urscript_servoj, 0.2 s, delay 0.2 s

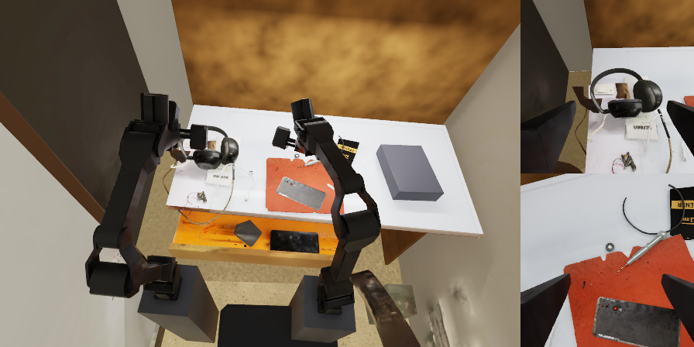R joints 17 101 85 -45 11 28, 428 -132 148, 51 -3 -86, -21 -97 -9, 86. L joints -1 70 75 -45 0 1, 353 226 275, 76 0 -65, -1 -100 -1, 86. Camera -196 -23 917, 56 2 -83, 8 -100 3
servoj([0.2988, 1.7653, 1.4907, -0.7879, 0.1847, 0.4892]) # right
rq_move(0) # right
servoj([-0.0112, 1.2229, 1.3030, -0.7806, -0.0044, 0.0100]) # left
rq_move(0) # left

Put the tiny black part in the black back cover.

servoj([0.4627, 2.0891, 1.6201, -0.7975, 0.2749, 0.7803]) # right
